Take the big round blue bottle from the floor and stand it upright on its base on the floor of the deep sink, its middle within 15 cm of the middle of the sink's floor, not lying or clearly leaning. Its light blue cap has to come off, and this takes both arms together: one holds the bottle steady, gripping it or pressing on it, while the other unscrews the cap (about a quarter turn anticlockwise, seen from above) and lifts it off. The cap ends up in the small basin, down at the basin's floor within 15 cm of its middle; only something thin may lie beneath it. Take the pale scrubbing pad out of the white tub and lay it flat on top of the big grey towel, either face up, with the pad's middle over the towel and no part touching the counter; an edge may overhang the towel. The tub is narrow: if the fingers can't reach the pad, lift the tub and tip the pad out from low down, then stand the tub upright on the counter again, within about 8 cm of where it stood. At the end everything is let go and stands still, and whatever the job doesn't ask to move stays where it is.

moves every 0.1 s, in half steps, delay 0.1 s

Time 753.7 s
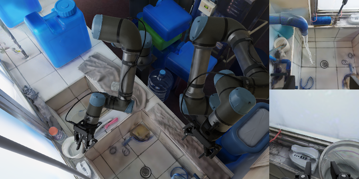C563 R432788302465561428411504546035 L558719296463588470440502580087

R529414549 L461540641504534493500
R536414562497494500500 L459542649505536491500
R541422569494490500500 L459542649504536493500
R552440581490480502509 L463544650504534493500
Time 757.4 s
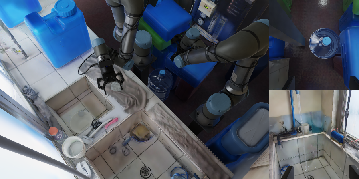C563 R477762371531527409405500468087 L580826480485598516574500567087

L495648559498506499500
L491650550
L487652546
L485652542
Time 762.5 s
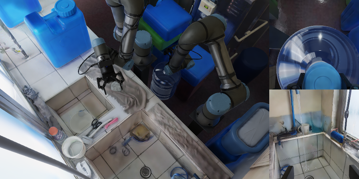C563 R477762371531527409405500468087 L579873493486598514573500569057

L536360428502492501490
L536362428502494501490
L536362428502494501490
L536362428502494501490
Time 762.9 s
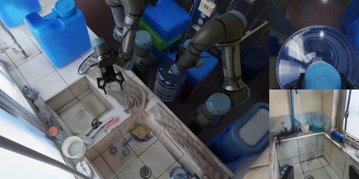C563 R477762371531527409405500468087 L586848479486598514570500572057

L536362428503492500490
L536364431503492500490
L533374436502494501490
L529384441502494501490
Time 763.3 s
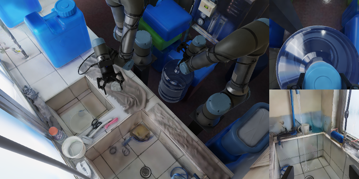C563 R477762371531527409405500468087 L593824465485598513566500575057

L524404450
L521418457502496501490
L516440469
L512450476502496501490
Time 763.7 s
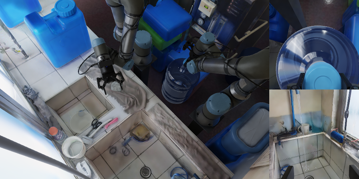C563 R477762371531527409405500468087 L598808457484598513564500576057

L506472487
L501486496
hold
hold
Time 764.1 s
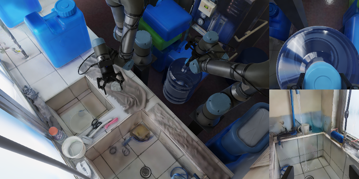C563 R477762371531527409405500468087 L598805455484598513564500577057

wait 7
L497478497
L495456493500496500490
L488416490500492500490
L485394487500488500490
L477360483502486501490
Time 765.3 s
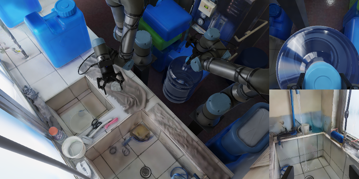C563 R477762371531527409405500468087 L597793453484598513561500580057

L476346479500484500490
L474332478500484500490
L475334476500484500490
L475334476502484501490
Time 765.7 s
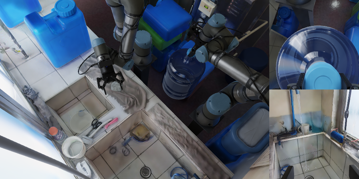C563 R477762371531527409405500468087 L592763450483598511553500585057

L475334476500484500490
L475334476500484500490
L475334476500482500490
L470338467500480500490
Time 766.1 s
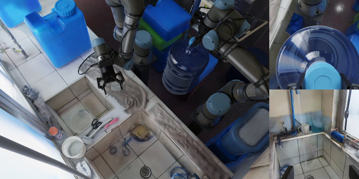C563 R477762371531527409405500468087 L588733445481598509543500590057

L464340459500478500490
L452356436500474500490
L444368421500470500490
L432396395500466500490
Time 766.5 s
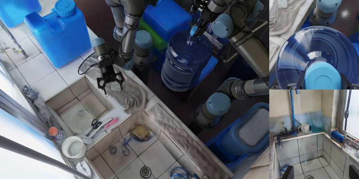C563 R477762371531527409405500468087 L580706435480598506528499596057

L426412381500462500490
L419446364500460500490
L417462360500460500490
L416484355500460500490
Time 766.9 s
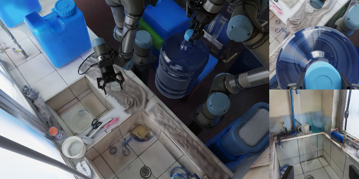C563 R477762371531527409405500468087 L565693411479598501504499600057

L416492355500460500490
L416500355500462500490
L416502355498462499490
L415500353498462499490
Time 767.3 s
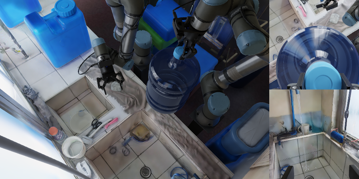C563 R477762371531527409405500468087 L550692384479598496479500598057

L413500352500460500490
L413498352500460500490
L414500355500460500490
L414498355500460500490
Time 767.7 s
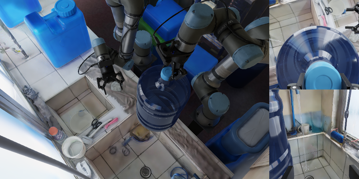C563 R477762371531527409405500468087 L534692357481598491455500589057

L415500353500460500490
L415500353500460500490
L415500353500462500490
L416514355500460500490
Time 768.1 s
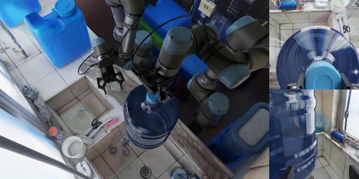C563 R477762371531527409405500468087 L518692330484598486434500575057

L416526355500460500490
L428568375500464500490
L438600391500468500490
R508506481 L461640432501478498490
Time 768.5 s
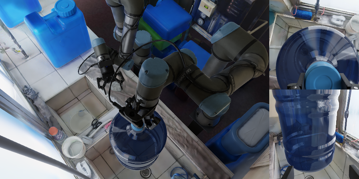C563 R477762371531527409405500468087 L505703307487598483419500558057

R515514461 L477656456501484498490
R528526424 L492668485500490500490
R532534404 L498666490500492500490
R539540386503500500500 L498666496500492500490
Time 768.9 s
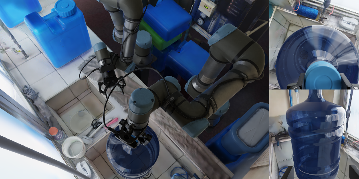C563 R481766360531527409405500468087 L501733301489598482414500551057

R541542385 L498666496500494500490
R543542382 L498658496500494500490
R545544380 L498646496500494500490
R542542386 L498616496
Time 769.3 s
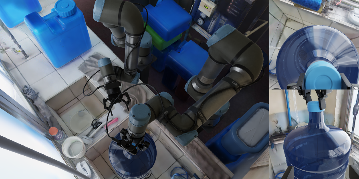C563 R488773339531528409405500468087 L501761300489598482412499548057

R539540393 L500594497
R528528421 L500566500
R521520442 L500554500
R511510472 L500530500
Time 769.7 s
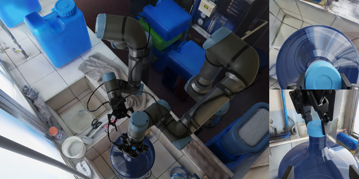C563 R493779323531528409405500468087 L501775300490598482412499547057

R506506487 L500514500
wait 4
L500504500
L500506500
L500506500
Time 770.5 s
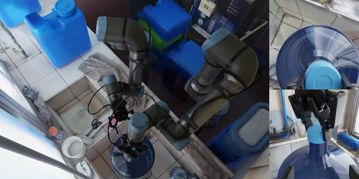C563 R494780321531528409405500468087 L501778300490598482412500547057

L500506500
L500506500
L500506500
hold
